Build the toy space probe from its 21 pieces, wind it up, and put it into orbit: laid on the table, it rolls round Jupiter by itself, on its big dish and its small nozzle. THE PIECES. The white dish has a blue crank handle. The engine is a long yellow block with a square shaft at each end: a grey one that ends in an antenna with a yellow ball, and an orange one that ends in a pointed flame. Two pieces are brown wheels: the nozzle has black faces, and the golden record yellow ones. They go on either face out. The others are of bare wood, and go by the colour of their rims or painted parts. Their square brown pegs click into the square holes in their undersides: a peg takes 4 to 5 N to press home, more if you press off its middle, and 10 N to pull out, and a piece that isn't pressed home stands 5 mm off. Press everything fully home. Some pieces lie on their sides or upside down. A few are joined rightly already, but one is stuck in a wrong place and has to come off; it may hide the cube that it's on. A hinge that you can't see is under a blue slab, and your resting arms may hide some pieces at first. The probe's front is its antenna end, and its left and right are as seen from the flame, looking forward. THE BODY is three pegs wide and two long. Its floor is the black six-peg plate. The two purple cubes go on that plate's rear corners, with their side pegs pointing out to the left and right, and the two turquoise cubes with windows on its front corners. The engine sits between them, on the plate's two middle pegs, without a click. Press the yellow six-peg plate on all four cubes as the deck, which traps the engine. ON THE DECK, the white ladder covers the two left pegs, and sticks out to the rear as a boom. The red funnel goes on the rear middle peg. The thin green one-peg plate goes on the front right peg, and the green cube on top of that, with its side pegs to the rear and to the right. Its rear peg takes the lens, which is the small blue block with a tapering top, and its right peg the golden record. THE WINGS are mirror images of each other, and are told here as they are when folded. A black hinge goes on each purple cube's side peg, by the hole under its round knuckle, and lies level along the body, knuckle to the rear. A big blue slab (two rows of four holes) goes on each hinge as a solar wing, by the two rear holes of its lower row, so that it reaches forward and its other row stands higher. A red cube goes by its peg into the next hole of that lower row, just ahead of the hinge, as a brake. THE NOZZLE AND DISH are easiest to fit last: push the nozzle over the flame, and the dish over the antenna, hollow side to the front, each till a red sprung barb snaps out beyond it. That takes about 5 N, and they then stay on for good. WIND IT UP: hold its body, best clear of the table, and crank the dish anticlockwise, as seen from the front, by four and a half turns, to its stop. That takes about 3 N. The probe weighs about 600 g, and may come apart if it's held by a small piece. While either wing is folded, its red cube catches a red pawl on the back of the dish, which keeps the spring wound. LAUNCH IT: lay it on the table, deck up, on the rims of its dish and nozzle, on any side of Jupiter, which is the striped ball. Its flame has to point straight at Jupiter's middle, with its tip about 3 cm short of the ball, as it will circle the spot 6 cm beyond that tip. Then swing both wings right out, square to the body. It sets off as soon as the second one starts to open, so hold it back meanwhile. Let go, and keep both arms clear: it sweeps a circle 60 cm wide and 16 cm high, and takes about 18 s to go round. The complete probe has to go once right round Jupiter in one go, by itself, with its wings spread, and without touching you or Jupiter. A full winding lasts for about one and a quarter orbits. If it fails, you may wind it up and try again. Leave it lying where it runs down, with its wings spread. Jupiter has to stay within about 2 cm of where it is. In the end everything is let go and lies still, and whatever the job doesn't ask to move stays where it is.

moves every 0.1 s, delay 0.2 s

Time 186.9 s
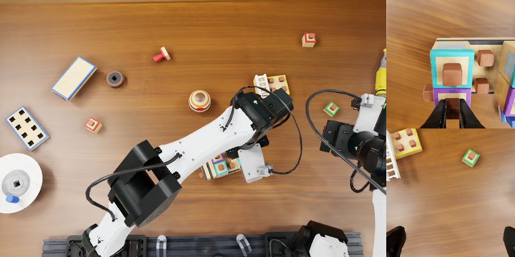C572 R584676307507587550598502483085 L529705304505600500405505468013

R507507495499504497500 L492516495499504505490
R506506496499503498500 L492514495499504505490
R505503498 L492513495499504505490
R503501499 L492512495499504505490
L493512495499504505490
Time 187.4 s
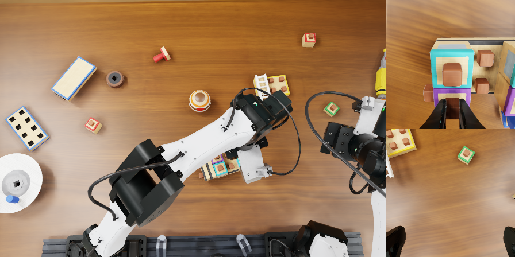C572 R586678306510587548598500480085 L528707304505600500405505468013

L494510496499503504490
L496507498499502503490
L497504499
L499502500
hold
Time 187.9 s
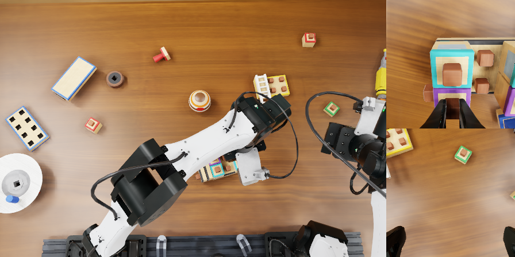C572 R586678306510587548598500479085 L527710303501600499404501471013

hold
L499501500500500500523
L499501500500500500523
L499501500500500500516
hold
hold
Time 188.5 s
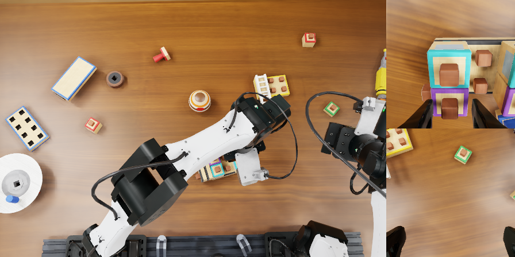C572 R586678306510587548598500479085 L527710302501600499404500471034

hold
R507494512498500500495 L500485503
R514489523497500500495 L501470505501499498500
R515483526 L504465508503499496500
R518482530498499499493 L505463514505495493500
R521479533499498499493 L498462515504491494500
R524480538498498499500 L494457518504487493500
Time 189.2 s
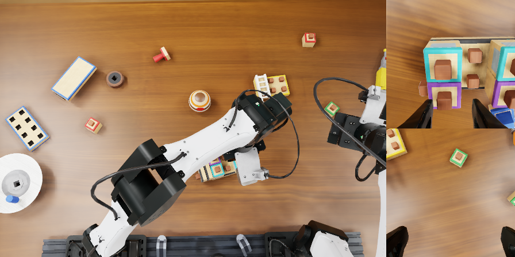C572 R590677312511589544597500477078 L526707302498600497404498472034

R516487526499497499500 L498460518505488492500
R516490526499497499493 L496464518506486491500
R520490529499497499493 L491470516505484492500
R525491537498497500500 L486473517504481493500
R517494526498497500500 L487478512503485494500
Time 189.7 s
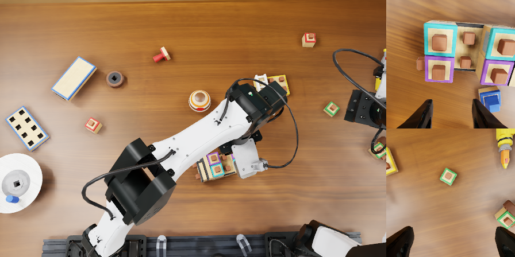C572 R599674324512591540597498476069 L522700306501600499408500461034

R517497525498497501493 L487481510502485495500
R520499528499497501493 L486482510502484495500
R527501535499497501500 L483480512502482494500
R517502525499497501500 L488480510503485494500
R517504524499496501492 L488480509503485495500
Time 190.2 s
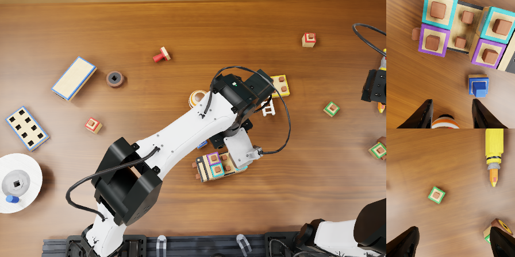C572 R609676335511593536597498475062 L516697310502600500416502445034

R520505526499496501492 L487481508503485495500
R527510531498497501500 L482481510503482495500
R518509522498497502500 L486482509503485495500
R517511520498497502500 L486481509503485495500
R520511522499497502500 L484482509503484495500
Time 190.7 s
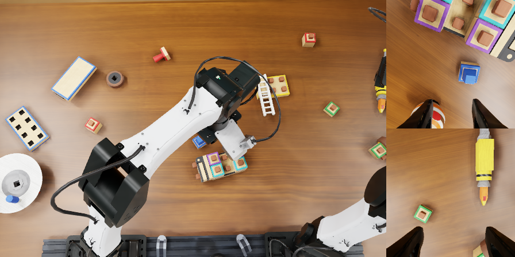C572 R618682344510594531597498475055 L510695313504600502426504433034

R526516527499497501500 L480482511504482495500
R518515519499497502500 L485482509504486496500
R517518517498496502500 L485481508504485495500
R519518519499496502500 L483481508504484495500
R525523522499497502500 L478480510504481495500
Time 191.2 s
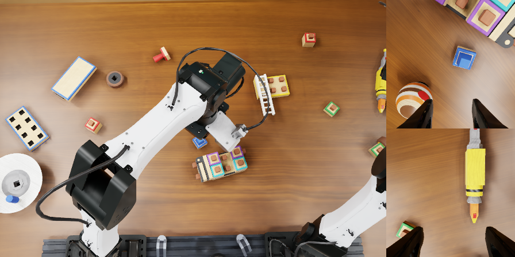C572 R627689350509596528597498475055 L505693315505600504437507423034

R516520514499497502500 L484481508504484495500
R515523513499497502500 L484482507504484495500
R517523515500496502500 L482482507504482495500
R521527518500497502500 L478481508504480495500
R516534515499497502500 L473479509505477494500
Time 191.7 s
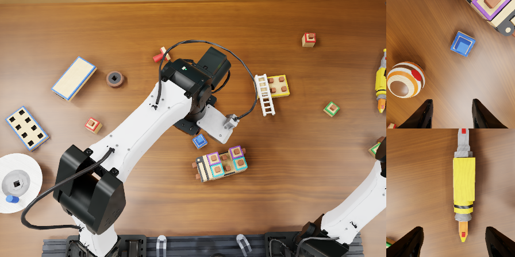C572 R635698356508596526597499476055 L498690317506600507451509413034

R509534514500497502500 L470479509505474494500
R503520513501497501500 L467479508505472493500
R499509509501497501500 L466479507505471493500
R499503508501497501500 L477482504504479494500
R499502508502497501500 L480483503504480495500
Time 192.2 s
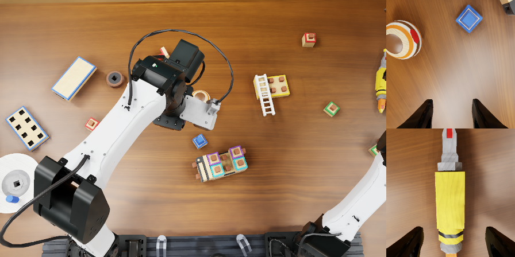C572 R640709358507597523597499475055 L486687320508599512479514403034

R499502508502497501500 L482486503504481495500
R498502507501497501500 L479486503504481495500
R499501507 L484486503504485495500
R498501504 L487486502504487496500
R497501501 L489487501504488496500
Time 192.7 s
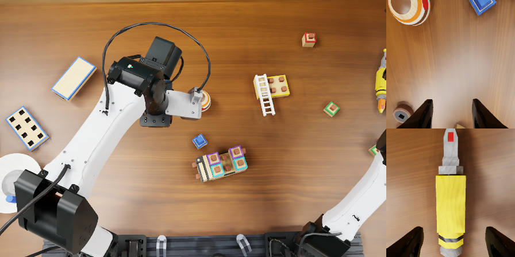C572 R640709360506597525597500477055 L478684321508598516499516401034

R497501500 L488487501504488496500
R498501499 L488487501504488496500
L488487502504488496500
L489488501504489496500
L490488501504490496500
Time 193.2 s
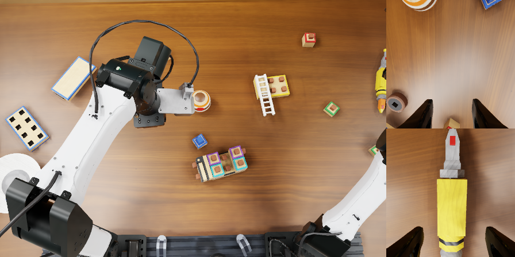C572 R640709360505597525597500478055 L475683320508598518510517402034

L493488501504492497500
L495489502503494497500
L497490501503495497500
L497490502503496498500
L497490501503496498500
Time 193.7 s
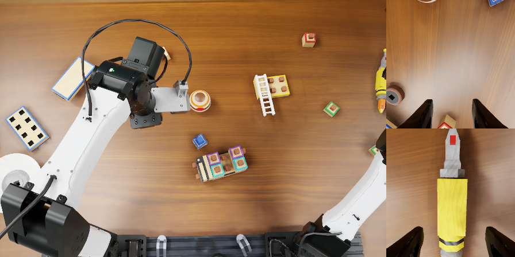C572 R640709360505597525597500478055 L473683320508598519515518403034

L497490501503496498500
L497490501503497498500
L499493501502498498500
L500497501
hold
